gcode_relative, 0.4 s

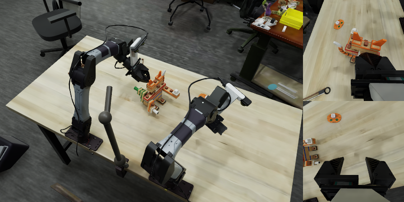R 258 -303 209, 50 -6 -86, -35 -93 -14, 77. L 373 69 180, 2 -84 -54, -100 -4 2, 0. Camera -382 -345 1064, 56 29 -78, 47 -88 0

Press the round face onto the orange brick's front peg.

T1 G91 G1 X0.0 Y0.0 Z0.0 A0.0 B0.0 C0.0 S77.4
T2 G91 G1 X-0.5 Y-8.7 Z-5.5 A0.1 B0.0 C0.1 S0.0
